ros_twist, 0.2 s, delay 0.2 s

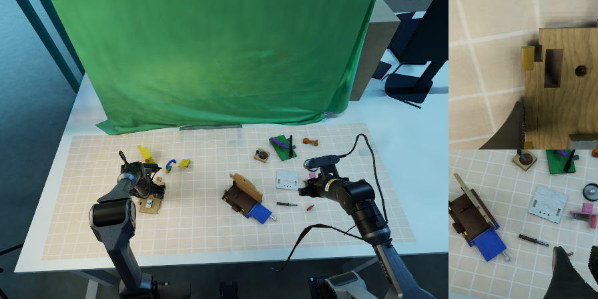R 268 -229 266, 55 13 -82, 23 -97 0, 24. L 359 335 13, 4 -2 -100, -13 -99 1, 85. Camera -112 33 1027, 56 0 -83, -2 -100 -2

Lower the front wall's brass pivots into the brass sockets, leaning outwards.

right_twist: {linear: {x: -0.043, y: 0.107, z: 0.033}, angular: {x: 0.15, y: -0.02, z: 0.27}}
right_gripper: {position: 0.026}
left_twist: {linear: {x: 0.020, y: -0.068, z: 0.054}, angular: {x: -0.09, y: -0.17, z: -0.03}}
left_gripper: {position: 0.044}
